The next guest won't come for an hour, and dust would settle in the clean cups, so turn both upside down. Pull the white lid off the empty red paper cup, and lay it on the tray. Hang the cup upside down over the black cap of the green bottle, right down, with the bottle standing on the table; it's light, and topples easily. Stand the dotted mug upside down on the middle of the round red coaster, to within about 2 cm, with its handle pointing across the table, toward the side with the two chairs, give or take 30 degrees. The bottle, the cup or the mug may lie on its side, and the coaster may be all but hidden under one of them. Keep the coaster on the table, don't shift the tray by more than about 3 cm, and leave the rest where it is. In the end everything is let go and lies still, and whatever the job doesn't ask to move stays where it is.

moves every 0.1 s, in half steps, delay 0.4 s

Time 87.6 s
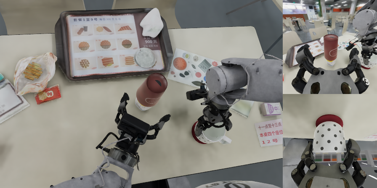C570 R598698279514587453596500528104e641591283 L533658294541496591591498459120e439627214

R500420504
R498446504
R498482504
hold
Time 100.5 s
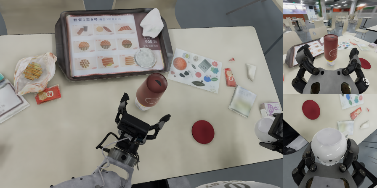C570 R636677280462584540552483584099e680589187 L533658294541496591591498459120e439627214

R435498506516500536490
R427504503514498534490e521510547
R427510505514498530490e525510563
R444514497508496521490
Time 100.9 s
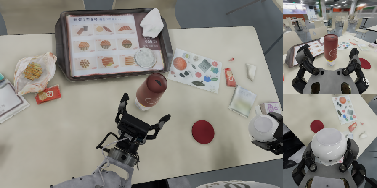C570 R626673281443566550556486582099e679590185 L533658294541496591591498459120e439627214

R448520498506496521490
R439524503509496525490
R436526498509494523490
R460528499506496515490
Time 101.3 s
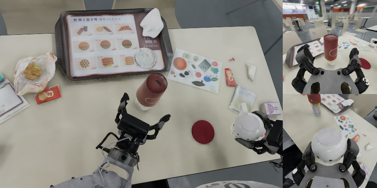C570 R612674283430545556558490581099e682593194 L533658294541496591591498459120e439627214

R468528496503494512490e492550517
R465536504506494515490e468608432
R458534515510500521490
R468524516508502517490
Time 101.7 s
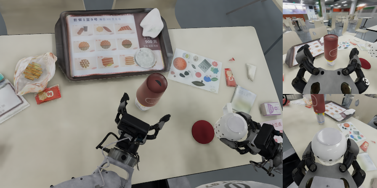C570 R601678283424530557559494581099e684598210 L533658294541496591591498459120e439627214

R483522510505502511490
R491526505503500508490
R496526503501500506490
R496520503502500504490
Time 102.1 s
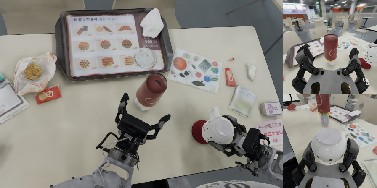C570 R594686283419520555556498583099e680614206 L533658294541496591591498459120e439627214

R496514503502500504490
R496512502502500504490
R496512502502500504490
R496512500
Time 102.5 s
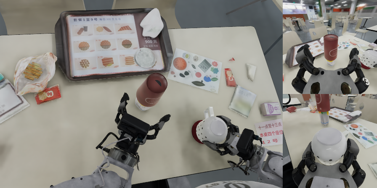C570 R593691283418515556556500583099e675623203 L533658294541496591591498459120e439627214

R498510502502498504490
R498506502
R498502502e491510493
Re493506493
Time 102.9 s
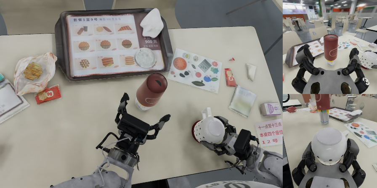C570 R592695284418514556556500583099e672626203 L533658294541496591591498459120e439627214

hold
hold
hold
R498508498
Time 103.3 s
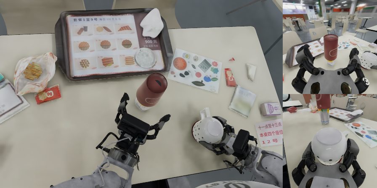C570 R592696284417512555555501583099e671629203 L533658294541496591591498459120e439627214

R498518498
R498518500
R500510502
R500502502502500502523
R500502500500500500523
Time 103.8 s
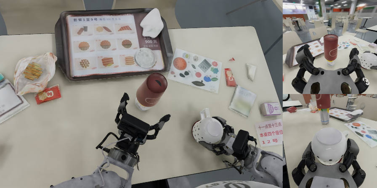C570 R592697283417512555556501583099e670629203 L533658294541496591591498459120e439627214

R500502500500500500519
hold
hold
hold
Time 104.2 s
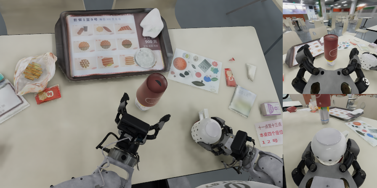C570 R592699284417511555556501583109e669631203 L533658294541496591591498459120e439627214

hold
R513500490
R529496479
R546496469
R555494464
R557488461
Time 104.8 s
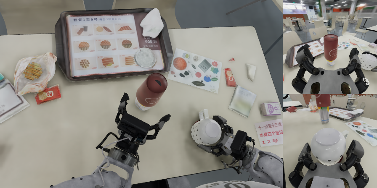C570 R592699283417511555556501583120e669631203 L533658294541496591591498459120e439627214

R555484464
R537484474e516466488
R513450490e523448491
R498414500
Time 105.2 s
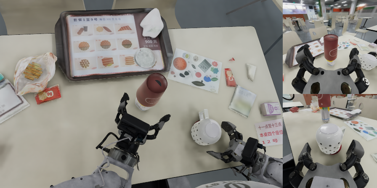C570 R601697277417510555556501583120e673625201 L533658294541496591591498459120e439627214

R494440499
R495484493
hold
hold
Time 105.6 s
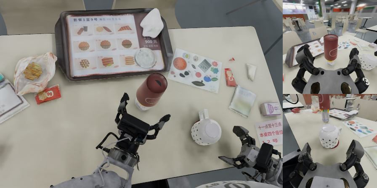C570 R607689274418511556556501583120e678616200 L533658294541496591591498459120e439627214

hold
hold
hold
hold
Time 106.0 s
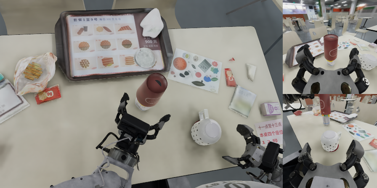C570 R606684273417511555555501583120e681610202 L533658294541496591591498459120e439627214

hold
hold
hold
hold
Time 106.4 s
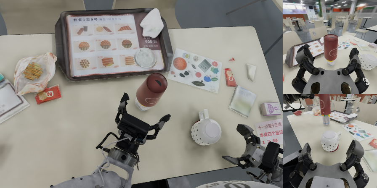C570 R606684274417511555556501583120e681610202 L533658294541496591591498459120e439627214

hold
hold
hold
hold
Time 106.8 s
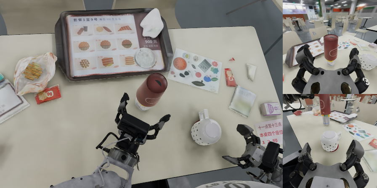C570 R606684274417511555556501583120e681610202 L533658294541496591591498459120e439627214

done
